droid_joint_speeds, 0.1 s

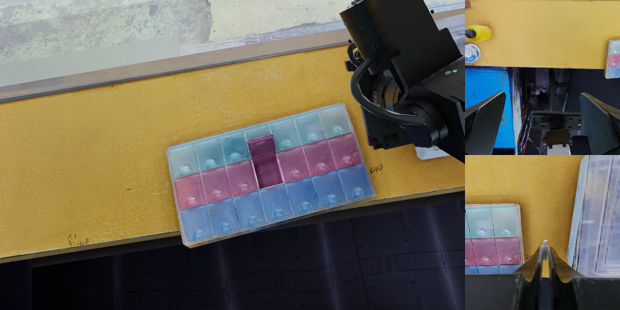R joints 24 83 46 -23 11 16, 294 -148 56, 52 2 -85, 7 -100 2, 7. L joints 12 86 111 -86 4 11, 280 303 316, 49 3 -87, 1 -100 -3, 87. Camera 3 -7 712, 39 5 -92, -13 -99 -10

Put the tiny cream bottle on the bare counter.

[-0.02, 0.12, -0.08, 0.14, -0.04, -0.02, 0.97, 0.00, 0.00, 0.00, 0.00, 0.00, 0.00, 0.00]
